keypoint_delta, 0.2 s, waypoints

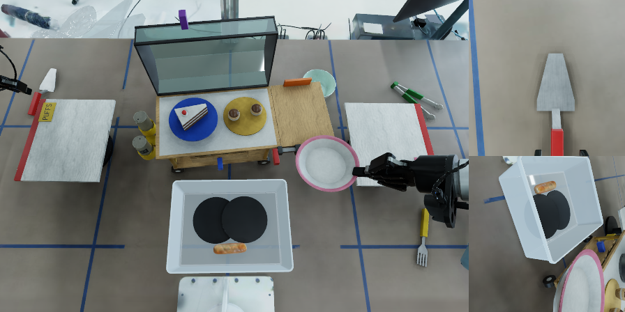R 294 574 175, -66 71 25, -65 -71 29, 3. L -713 725 510, 5 96 28, 98 0 -20, 40. Camera 811, 0 94 35, 100 0 0

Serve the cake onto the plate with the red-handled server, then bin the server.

R493513535493493503499498499 L500500500496500501504500499
